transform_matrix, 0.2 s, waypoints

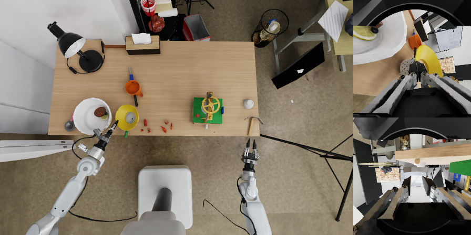R 460 -575 54, 95 -24 -20, 25 97 0, 31. L 587 244 99, 84 -39 -38, 18 -46 87, 3. Camera 474 -110 1127, 13 0 -99, -2 -100 0
right matrix: -0.188 0.249 0.950 0.460 0.052 0.969 -0.243 -0.575 -0.981 0.004 -0.195 0.054; gripper: 0.031
left matrix: 0.514 0.183 0.838 0.587 0.797 -0.463 -0.388 0.244 0.317 0.867 -0.384 0.099; gripper: 0.003

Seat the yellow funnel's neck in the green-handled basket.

right matrix: -0.189 0.249 0.950 0.460 0.051 0.968 -0.244 -0.575 -0.981 0.003 -0.196 0.053; gripper: 0.032
left matrix: 0.513 0.201 0.834 0.586 0.790 -0.491 -0.367 0.247 0.336 0.847 -0.411 0.091; gripper: 0.000
